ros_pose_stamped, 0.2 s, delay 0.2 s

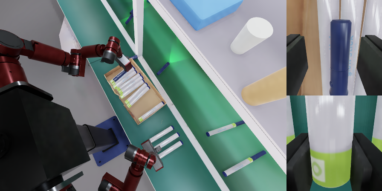R 370 -270 48, 13 1 -99, 1 -100 0, 25. L 468 294 91, 7 2 -100, 24 -97 0, 39. Camera 344 -169 940, 16 25 -96, 87 -49 2
right_pose: {position: {x: 0.3696, y: -0.2696, z: 0.0478}, orientation: {x: -0.998, y: -0.007, z: -0.064, w: 0.002}}
right_gripper: {position: 0.0247}
left_pose: {position: {x: 0.4684, y: 0.2944, z: 0.0910}, orientation: {x: -0.992, y: -0.122, z: -0.033, w: 0.004}}
left_gripper: {position: 0.0386}

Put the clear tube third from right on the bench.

right_pose: {position: {x: 0.3683, y: -0.2706, z: 0.0374}, orientation: {x: -0.998, y: -0.006, z: -0.064, w: 0.001}}
right_gripper: {position: 0.0141}
left_pose: {position: {x: 0.4684, y: 0.2946, z: 0.0909}, orientation: {x: -0.992, y: -0.122, z: -0.033, w: 0.004}}
left_gripper: {position: 0.0378}
